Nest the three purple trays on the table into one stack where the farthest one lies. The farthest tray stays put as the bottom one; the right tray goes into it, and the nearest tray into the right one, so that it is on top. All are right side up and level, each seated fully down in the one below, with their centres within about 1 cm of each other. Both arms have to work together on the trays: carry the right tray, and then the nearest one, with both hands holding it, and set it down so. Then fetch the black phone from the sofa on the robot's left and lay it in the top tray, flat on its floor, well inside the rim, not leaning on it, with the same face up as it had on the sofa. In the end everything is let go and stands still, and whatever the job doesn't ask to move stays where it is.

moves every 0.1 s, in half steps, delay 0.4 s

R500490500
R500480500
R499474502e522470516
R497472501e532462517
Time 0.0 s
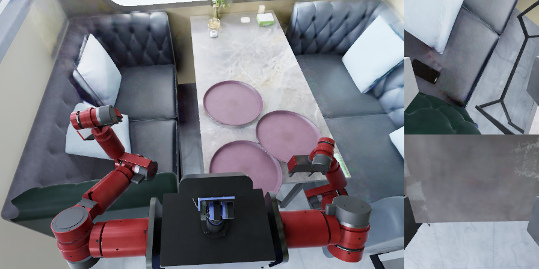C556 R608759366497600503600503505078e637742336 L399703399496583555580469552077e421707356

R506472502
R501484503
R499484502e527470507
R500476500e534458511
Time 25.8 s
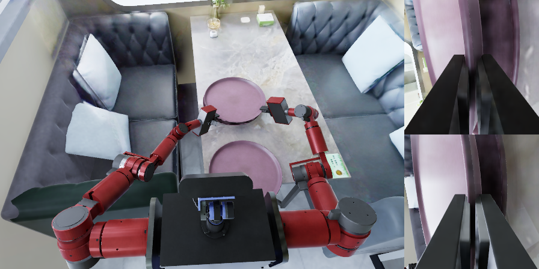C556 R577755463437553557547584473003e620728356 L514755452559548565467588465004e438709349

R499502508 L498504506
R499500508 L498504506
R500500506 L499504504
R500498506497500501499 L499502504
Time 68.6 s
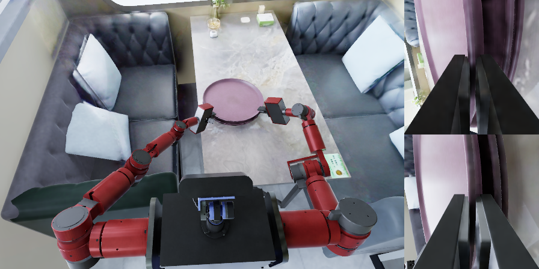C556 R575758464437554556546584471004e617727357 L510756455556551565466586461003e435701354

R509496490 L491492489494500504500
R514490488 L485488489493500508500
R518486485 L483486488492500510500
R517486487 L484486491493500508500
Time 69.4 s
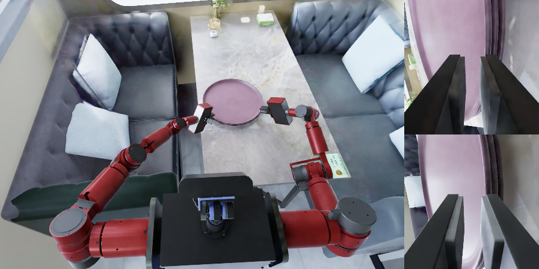C556 R578755461437553556546584472011e621729355 L508754452553559561462581456009e431693356

R506474496500500500540 L500502500500500500540
R503470497502500501540 L501502498498498499540
R505472497500500500525 L501502498500500500525
R505472497500500500510 L500498500500500500510
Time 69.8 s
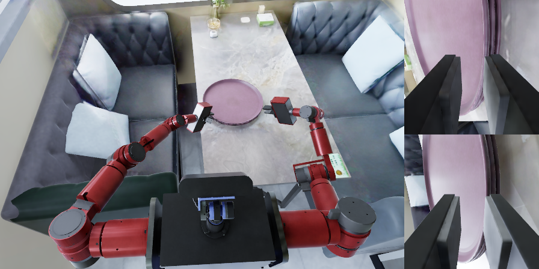C556 R581751459437554556546584471024e624730354 L506752451552561560459579454023e431689356

R503474497
R503476499
R503478499
R503480497
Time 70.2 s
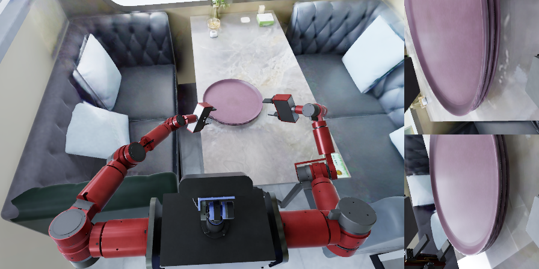C556 R582745458437554556546584472077e625728354 L506753451552562560459579454076e431689356

R503482497
R503484499
R503486499
R503488499
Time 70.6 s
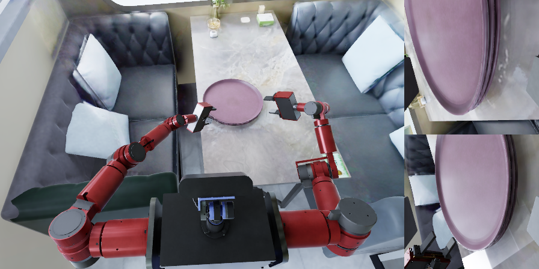C556 R582740457437553556546584472078e626727355 L506752451552562560459579454077e431689356

R503490499
R501490498
R501490498
R501490498
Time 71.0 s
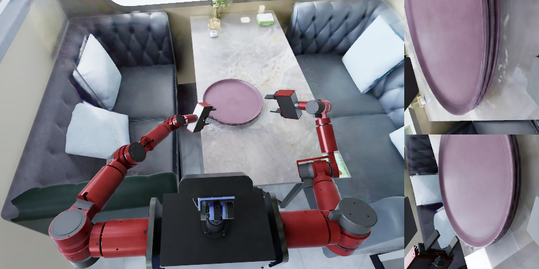C556 R583737457437553556546584472078e626725356 L506752451551562559459579453077e432689356

R502492501
R502492501
R501494498
R501494498
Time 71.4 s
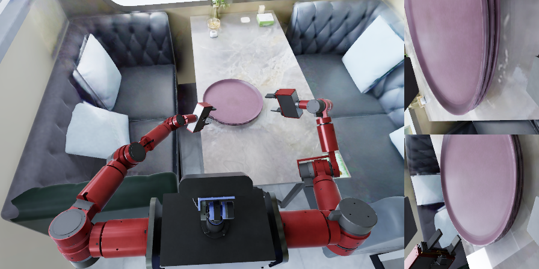C556 R583735457437553556546584472078e626725356 L506752451551562559459579453077e432689356

R501494498 Le492504506
R501494498 Le490504505
R501496498
R503496499
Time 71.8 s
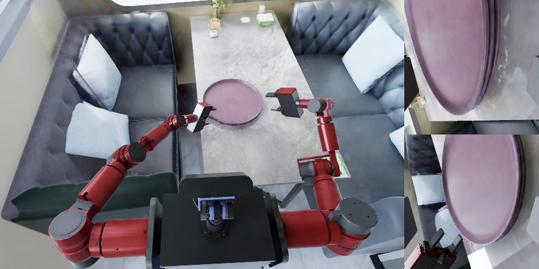C556 R583734457437553556546584472078e627724356 L506752451551562559459579453077e431689356

R502494501
R500494500
R501496498
R501496498
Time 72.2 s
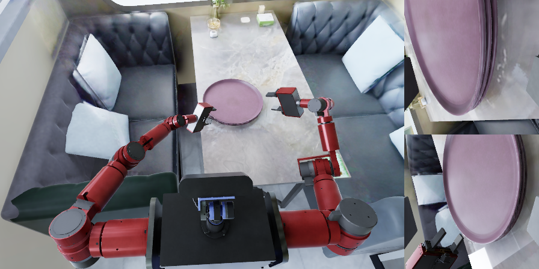C556 R583733457437553556546584472078e627724356 L506753451551562559458578454077e431689356

R501494498
R501494498
hold
hold
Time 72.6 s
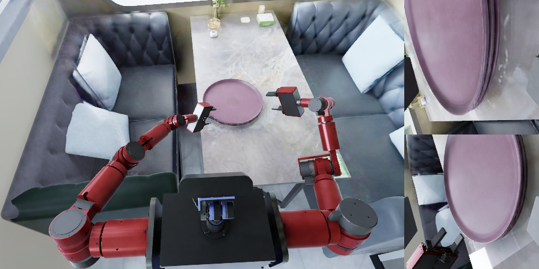C556 R583732457437553556546584472078e627723357 L506752451551562559459579454077e431690356

hold
hold
L497502501502502501500e497500501
L491502503502508507500e497502501
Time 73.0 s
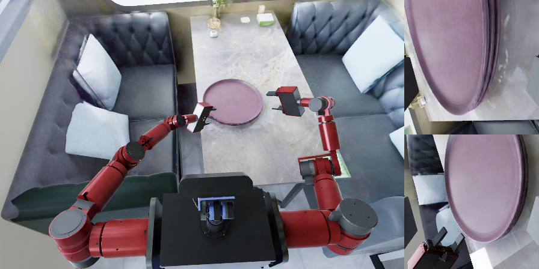C556 R583731456437553556546584472078e627723357 L506752451551562559459579454077e430690356

L480502504502514513500e500502500
L472498503501518515500e500500500
L463498503501524521500e500500500
L457492503505528523500e500502500
L457488496505530518500e498502499
L447484495505534523500e500502500
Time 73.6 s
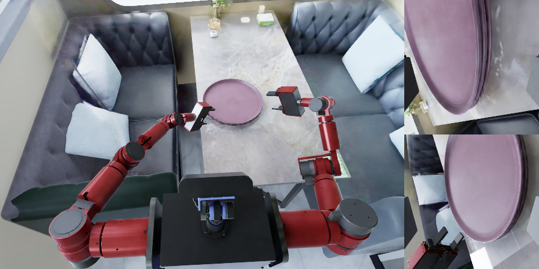C556 R583731456437553556546584472078e627723357 L503753451552565556451576458077e430690356

L448480491506536521500e502502501
L456478486506534515500e502498501
L457478484506532515500e506496500
L462478481505530512500e508492501
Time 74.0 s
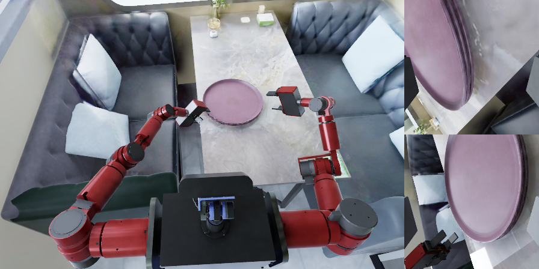C556 R583731456437553556546584472078e627723357 L494751450553572545431567474077e430691356

L475478481503526505500e504494499
L481478487503518503500e502500501
L488486492504510501500e507510498
L496498499e505510497
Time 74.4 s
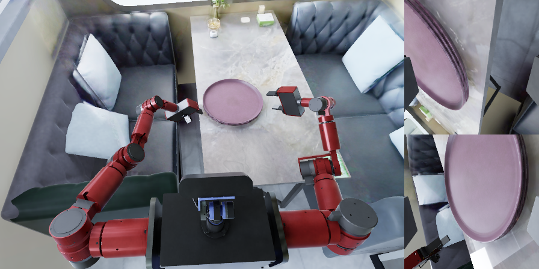C556 R583731456437553556546584472078e627723357 L485747447553577535419559494077e430692356

Le497498501
hold
hold
hold
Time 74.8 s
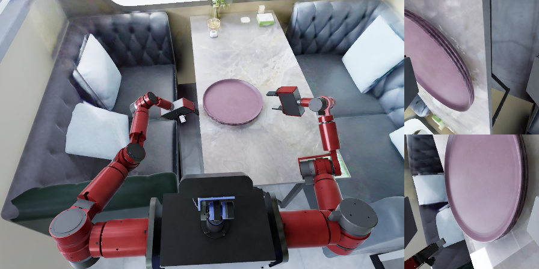C556 R583731456437553556546584472078e627723357 L481743444556578529418556507077e430692356

L494506500501502503500e493496502
L479528501503508511500e485498506
L458558501506514521500e472500510
L433578499508520528500e468516508
L411606494509526537500e456518511
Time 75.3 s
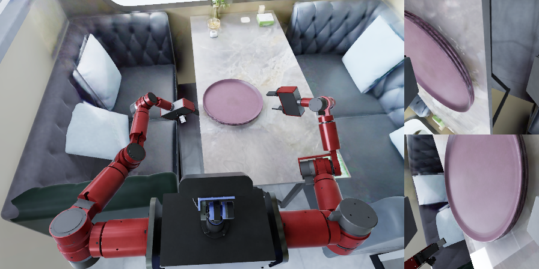C556 R583731456437553556546584472078e627723357 L480744444556578529418556508077e430692356

L389622487509534543500e449512513
L371632475506540546500e444510511
L364634460502546545500e436512511
L358632445501552542500e427514506
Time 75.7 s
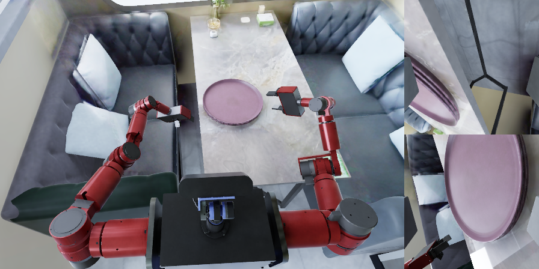C556 R583731456437553556546584472078e627723357 L470758443545585527411540522077e424693358

L350628432497556541500e423512502
L340622416493558542500e427514499
L351610403489558534500e428510495
L364594395487558527500e431506492
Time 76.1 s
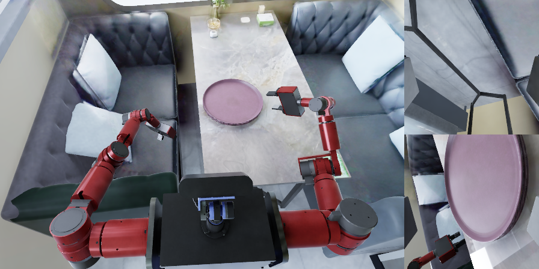C556 R583731456437553556546584472078e627723357 L443786437521596521416507554077e411696360

L375582392484554522500e434506489
L394566394484548518500e440506489
L416552403486542512500e449502488
L435538416487536506500e458500488
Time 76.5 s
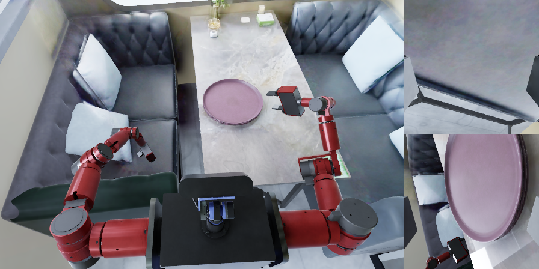C556 R583731456437553556546584472078e627723357 L411811418501599511449491586077e395698360

L453526436490526505500e469500492
L473514462495514503500e483500494
L492506487e492500498
hold
